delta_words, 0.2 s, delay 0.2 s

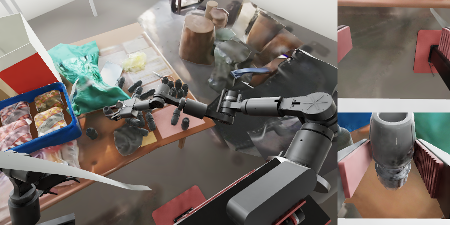R -313 900 547, -78 59 22, 22 -7 97, 45. L -423 868 147, 1 100 -1, 86 -1 51, 86. Camera 1036, 2 85 52, 100 -2 0

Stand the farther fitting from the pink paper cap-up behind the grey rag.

R left 6 down 44 near 4 tipnear 3 cw 5 tipleft 6 close 15 L right 0 tipaway 0
